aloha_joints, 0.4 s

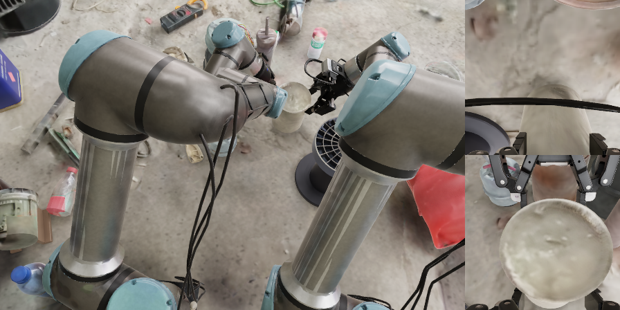R joints 72 -54 96 -120 -60 67, 647 -135 138, -1 53 -85, 100 3 1, 64. L joints 68 -52 98 -151 -118 63, 644 -34 141, 4 -52 -85, 100 4 2, 66. Camera -12 57 1034, 45 3 -89, 10 -100 2
[1.195, -0.901, 1.716, -2.642, -2.060, 1.104, 0.75, 1.259, -0.949, 1.671, -2.095, -1.042, 1.177, 0.73]

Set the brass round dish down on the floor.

[1.181, -0.877, 1.717, -2.672, -2.063, 1.092, 0.31, 1.252, -0.929, 1.676, -2.113, -1.039, 1.166, 0.30]
